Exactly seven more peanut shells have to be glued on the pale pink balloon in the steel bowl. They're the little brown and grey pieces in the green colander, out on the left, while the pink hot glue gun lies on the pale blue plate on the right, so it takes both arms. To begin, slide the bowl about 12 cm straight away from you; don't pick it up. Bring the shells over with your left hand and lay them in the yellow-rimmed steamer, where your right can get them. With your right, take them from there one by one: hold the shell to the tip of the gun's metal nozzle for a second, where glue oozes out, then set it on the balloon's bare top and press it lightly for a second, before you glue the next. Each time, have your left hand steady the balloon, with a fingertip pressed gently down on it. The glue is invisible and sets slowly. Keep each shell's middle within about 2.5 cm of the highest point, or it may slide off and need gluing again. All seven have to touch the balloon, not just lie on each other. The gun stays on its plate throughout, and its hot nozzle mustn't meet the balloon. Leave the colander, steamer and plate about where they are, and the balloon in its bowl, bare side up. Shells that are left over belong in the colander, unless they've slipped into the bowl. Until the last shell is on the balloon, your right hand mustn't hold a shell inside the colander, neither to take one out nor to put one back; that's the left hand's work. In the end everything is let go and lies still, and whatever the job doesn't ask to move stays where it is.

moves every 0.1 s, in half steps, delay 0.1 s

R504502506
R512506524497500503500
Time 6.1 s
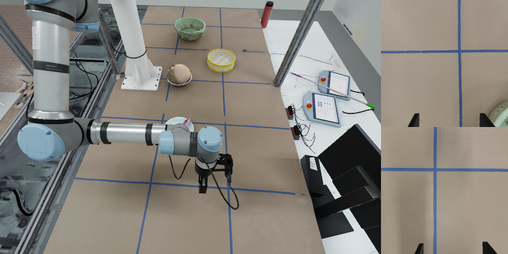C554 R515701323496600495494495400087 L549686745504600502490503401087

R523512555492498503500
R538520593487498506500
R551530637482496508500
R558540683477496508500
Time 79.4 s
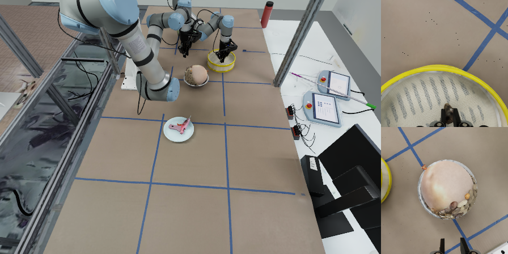C554 R496695537500600500443500418027 L566733573500600500414500448015

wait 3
L497510501
L498522499
L497522501
L497520501500500500514
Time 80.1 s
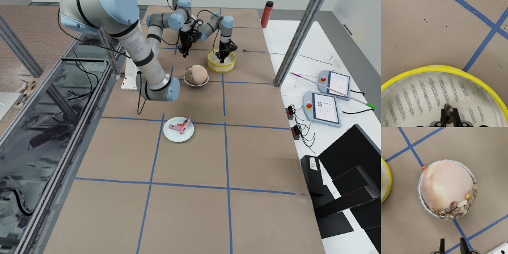C554 R496695537500600500443500418027 L565735573500600500414500449015

L499512502500500500513
L500508500500500500513
L499504502500500500513
L499502502500500500508
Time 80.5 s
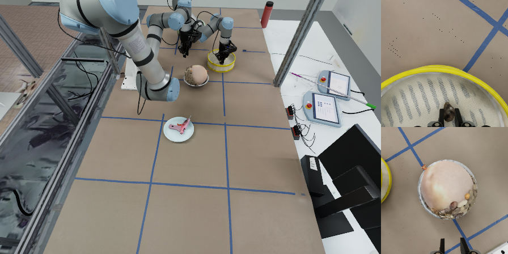C554 R496695537500600500443500418027 L565736573500600500414500449028

hold
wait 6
L494476515500506500500
L486452529500510500500
L473430562500518500500
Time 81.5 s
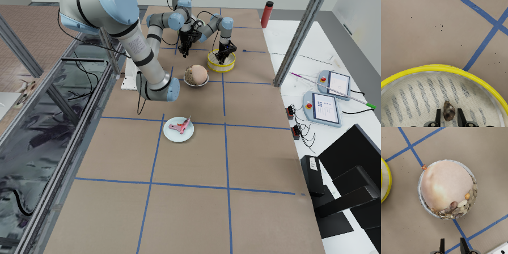C554 R496695537500600500443500418027 L565736574500600500414500449028

L462412590500526500500
L453402613500532500500
L445398627500536500500
L443394632500538500500
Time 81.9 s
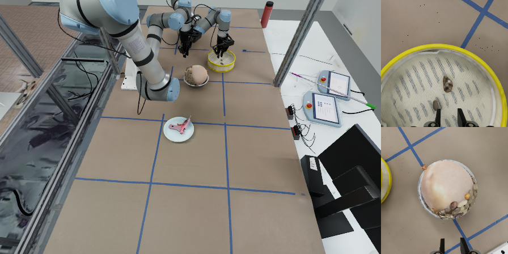C554 R496695537500600500443500418027 L560727583500600500409500458028

L439394635500538500500
L454418604500530500500
L454418604500530500500
L452416608500530500500
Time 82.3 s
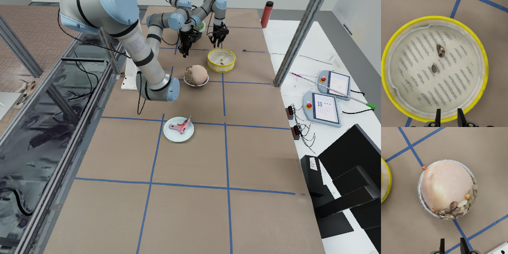C554 R496695537500600500443500418027 L553714599500600500404500473028

L449410617500534500500
L443402626500536500500
L441398631500538500500
L439396635500538500500
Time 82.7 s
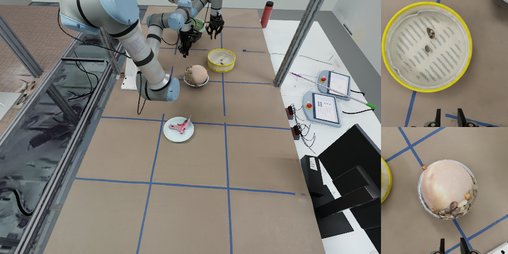C554 R496695537500600500443500418027 L547705611500600500401500485028

L439394635500540500500
L437394636500540500500
L437394636500540500500
L437396636500540500500
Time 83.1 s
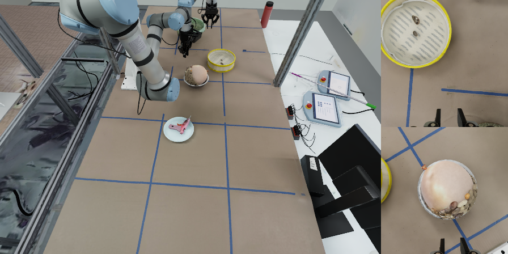C554 R496695537500600500443500418027 L540692628500600500400500502028

L437396636500540500500
L437396636500540500500
L438396634500538500500
L438396634500538500500
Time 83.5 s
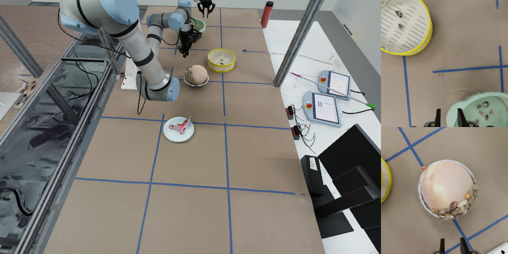C554 R496695537500600500443500418027 L531678646500600500402500521028

L453420602500530500500
L468446569498520499500
L483468538498512499500
L493484519
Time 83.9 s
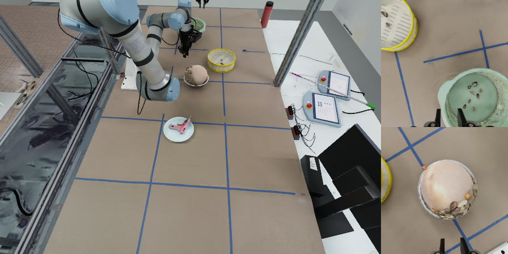C554 R496695537500600500443500418027 L526669658500600500405500532028

L496492509
L499496504
hold
hold
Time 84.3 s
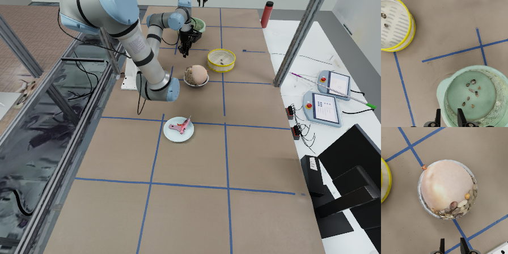C554 R496695537500600500443500418027 L525668659500600500406500533028

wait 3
L502506501
L505520504
L509542510
L512570520502500501500
L513598531
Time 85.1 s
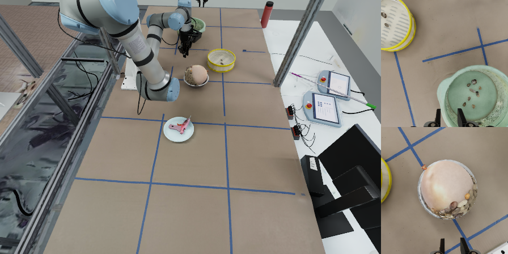C554 R496695537500600500443500418027 L526671660500600500406500533028

L511626541
L506650554
L495668567504500501500
L483682579
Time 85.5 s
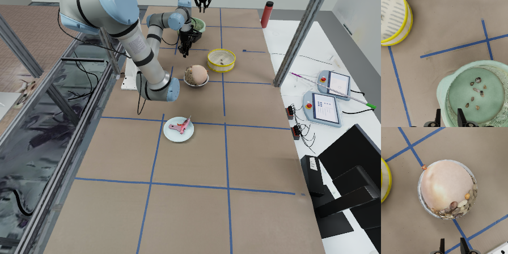C554 R496695537500600500443500418027 L528686664500600500406500533028

L467688592
L454690604
L439684615
L425674623
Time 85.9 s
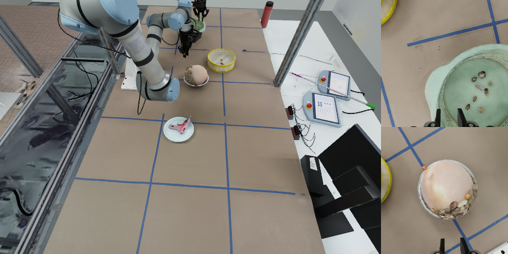C554 R496695537500600500443500418027 L524709675500600501406499533028

L417658626
L412638624498500499500
L412616618
L418594607
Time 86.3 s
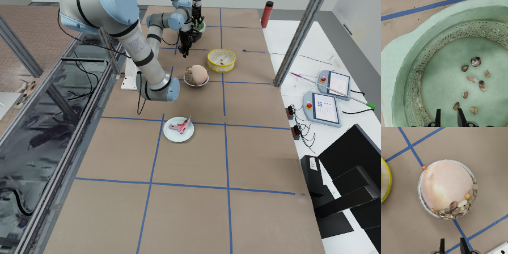C554 R496695537500600500443500418027 L515727690500600501406500533028

L429570590
L446550569
L464530546
L478518528
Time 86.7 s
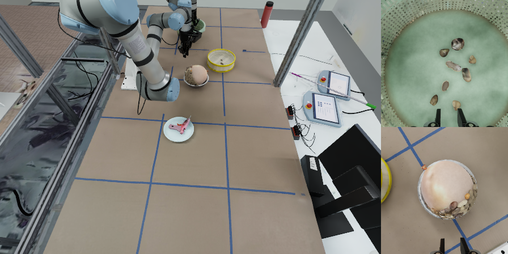C554 R496695537500600500443500418027 L507735700500600500406500533028

L488510514
L493506508
L496504505
L496502505
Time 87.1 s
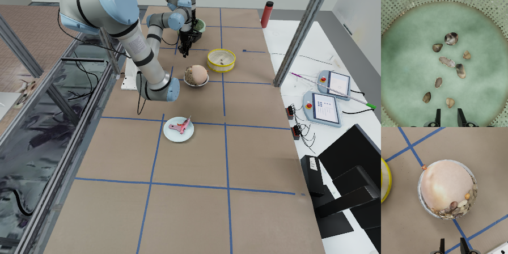C554 R496695537500600500443500418027 L506736701500600500406500533028

L497502503
hold
hold
hold
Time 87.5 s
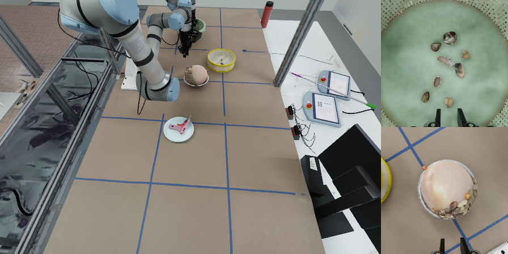C554 R496695537500600500443500418027 L505736702500600501406500533028

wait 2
L500504496
L499508493
L497512492
L497514490
L496514488
L496514488
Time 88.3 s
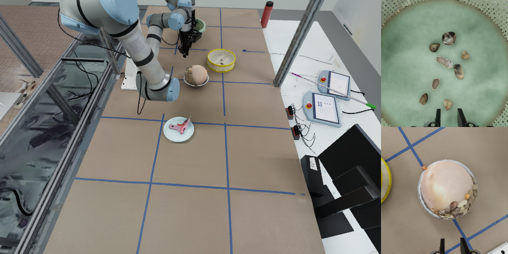C554 R496695537500600500443500418027 L505738701500600501406500533028

L498514488
L499512491
L500512494
L501512496
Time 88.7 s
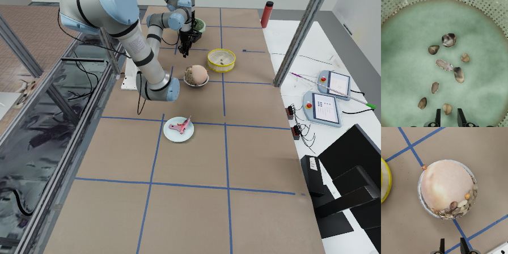C554 R496695537500600500443500418027 L504739700500600501406500533028

L501512496
L501510496
L501510496
L501508496
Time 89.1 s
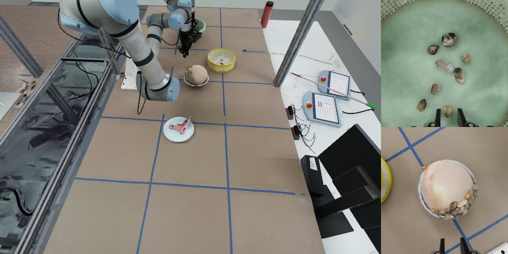C554 R496695537500600500443500418027 L504741700500600501406500533028

L501508496
L501508496
L501508496
L501508496
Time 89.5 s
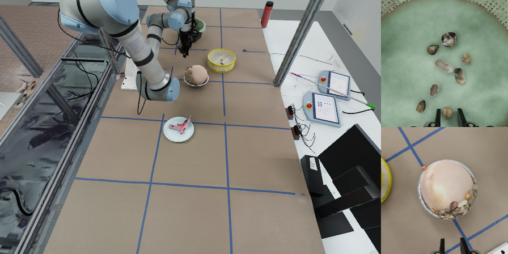C554 R496695537500600500443500418027 L504742700500600501406500533028

L501506496
L503506497
L503506497
L503506497
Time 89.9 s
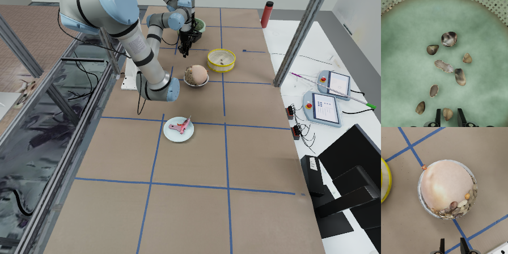C554 R496695537500600500443500418027 L504742700500600501406500533028

L501506496
L501506496
L501504496
L501504498
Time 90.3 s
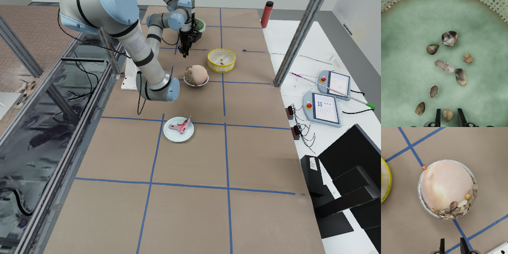C554 R496695537500600500443500418027 L504743700500600501406500533028

hold
hold
hold
hold
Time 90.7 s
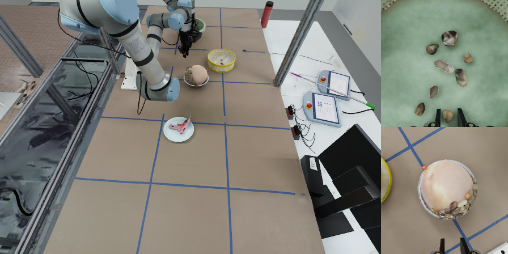C554 R496695537500600500443500418027 L504743700500600501406500533028

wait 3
L500500500500500500471
L500500500500500500471
L500500500500500500471
hold
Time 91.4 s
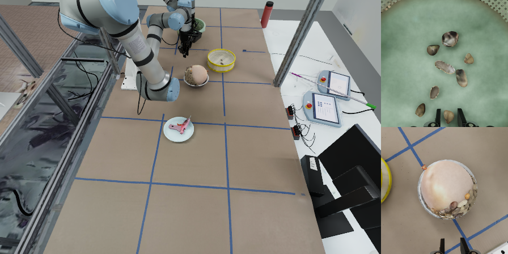C554 R496695537500600500443500418027 L504743700500600500406500533021

L500500500499500502485
L500500500499500502486
L500500500499500502486
L500500500500500500486
